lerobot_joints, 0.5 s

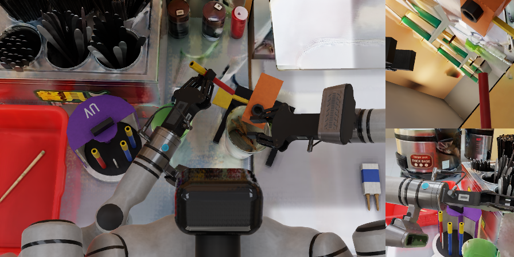R joints 17 38 -119 -120 -33 -37 101, 260 -86 293, 18 81 -55, 98 -22 0, 25. L joints 9 -107 145 121 -100 22 -133, 362 7 312, 85 -53 6, 44 63 -64, 11. Camera -62 38 1220, 33 0 -95, -1 -100 0
{"right_j1.pos": 17.0, "right_j2.pos": 38.0, "right_j3.pos": -119.0, "right_j4.pos": -119.8, "right_j5.pos": -32.6, "right_j6.pos": -36.6, "right_j7.pos": 101.5, "right_grip.pos": 38, "left_j1.pos": 8.8, "left_j2.pos": -106.7, "left_j3.pos": 145.2, "left_j4.pos": 120.8, "left_j5.pos": -100.5, "left_j6.pos": 22.0, "left_j7.pos": -133.2, "left_grip.pos": 17}

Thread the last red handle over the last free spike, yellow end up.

{"right_j1.pos": 17.0, "right_j2.pos": 38.0, "right_j3.pos": -119.0, "right_j4.pos": -119.8, "right_j5.pos": -32.6, "right_j6.pos": -36.6, "right_j7.pos": 101.5, "right_grip.pos": 40, "left_j1.pos": 11.3, "left_j2.pos": -99.1, "left_j3.pos": 149.3, "left_j4.pos": 126.5, "left_j5.pos": -100.9, "left_j6.pos": 30.4, "left_j7.pos": -104.5, "left_grip.pos": 0}
